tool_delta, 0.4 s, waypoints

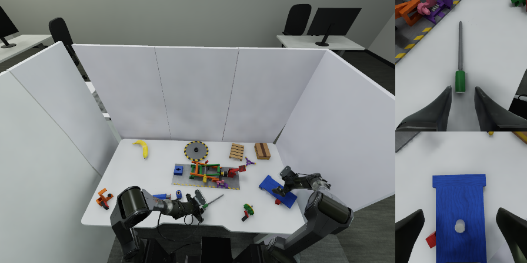R 457 863 394, -30 89 33, 74 0 67, 99. L 22 908 288, 52 80 29, 51 -1 -86, 30. Camera 944, 0 73 68, 100 0 0

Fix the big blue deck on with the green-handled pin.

R500500500500500500501 L499498498502524502501
